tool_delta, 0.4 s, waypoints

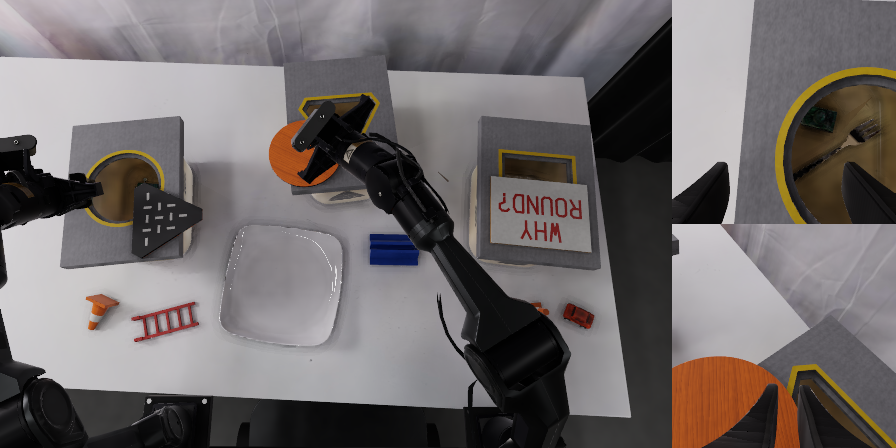R -42 631 366, -53 50 68, 64 -29 71, 12. L -455 648 255, -10 87 49, 99 3 15, 65. Camera 859, -1 96 29, 100 1 0

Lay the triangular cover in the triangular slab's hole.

R515455506491511468508 L507485513494500506501
